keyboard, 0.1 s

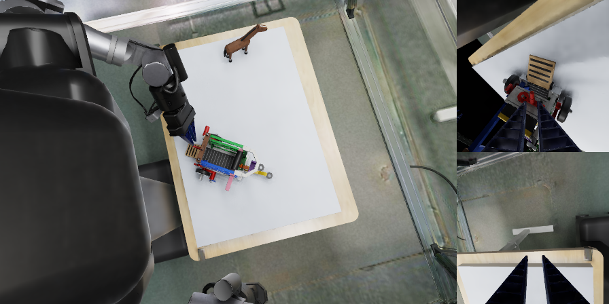R 48 842 -237, 22 96 -16, -97 21 -12, 23. L -116 920 191, 23 79 -57, 29 50 82, 17. Camera 995, 0 99 17, 100 0 0

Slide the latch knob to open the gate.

R> x1 L> d2 f5 s4
